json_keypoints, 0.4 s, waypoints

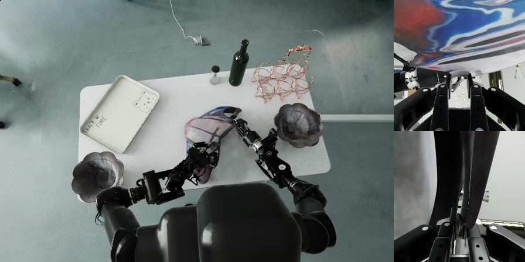R 480 -148 66, 86 47 -20, 19 7 98, 10. L 338 -39 115, 58 -64 -50, 76 65 6, 27. Camera 74 49 1166, 31 -1 -95, -8 -100 -1
{"right": {"points": [376.5, -204.0, 89.5, 477.1, -149.0, 51.2, 482.8, -147.0, 80.5]}, "left": {"points": [267.8, 37.3, 175.3, 355.3, -24.1, 116.1, 319.9, -54.3, 113.3]}}

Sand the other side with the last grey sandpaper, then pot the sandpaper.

{"right": {"points": [372.4, -204.4, 82.7, 472.8, -148.7, 46.4, 477.0, -147.2, 65.9]}, "left": {"points": [281.1, 56.5, 171.7, 359.7, -12.9, 112.6, 345.0, -26.4, 112.3]}}
